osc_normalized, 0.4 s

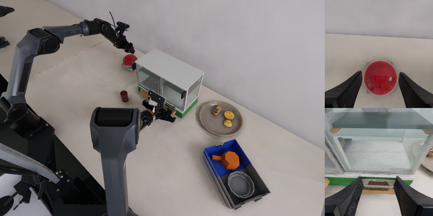R 453 -86 66, 90 6 -44, 6 -100 -1, 53. L 601 320 118, 58 1 -82, 2 -100 0, 65. Camera 44 -403 698, 48 40 -78, 65 -76 0

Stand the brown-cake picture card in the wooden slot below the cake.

[-0.002, -0.001, -0.003, 0.000, 0.000, 0.000, 0.04, 0.000, 0.000, 0.000, 0.000, 0.000, 0.000, -0.31]
